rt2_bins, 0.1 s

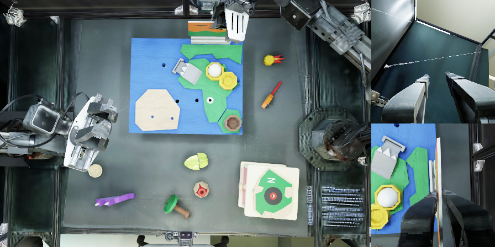R 305 -75 202, 2 49 -87, 100 -2 2, 4. L 39 123 445, 24 -53 81, -90 18 39, 19. Camera 6 -14 861, 5 2 -100, 0 -100 -2

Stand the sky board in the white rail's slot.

0 128 128 127 128 128 128 255 128 128 128 128 128 128 169
